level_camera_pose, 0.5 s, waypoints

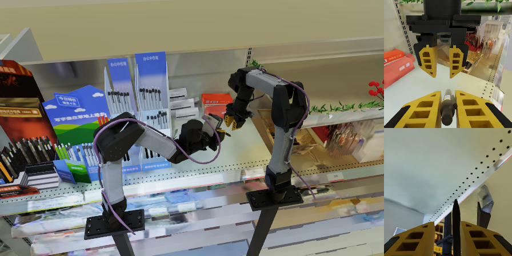R 171 707 826, -27 94 -19, 65 3 -76, 22. L 119 678 764, 73 15 67, 68 0 -74, 10. Camera 1004, 0 66 76, 100 0 0
R543677456473594481565503424022 L530670441573515567568500426010

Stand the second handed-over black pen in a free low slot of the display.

R546673459475595482568503426022 L516662443573535559565495424000
